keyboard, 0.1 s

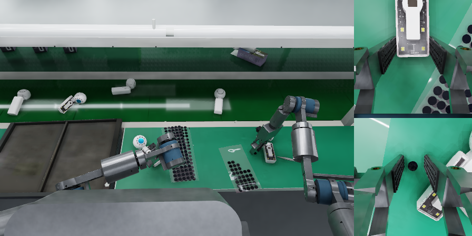R 402 925 610, -5 100 9, 88 0 48, 31. L -81 921 543, -16 93 32, 76 -9 64, 45. Camera 940, 1 75 66, 100 -2 0

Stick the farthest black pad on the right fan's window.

R> x6 L> x12
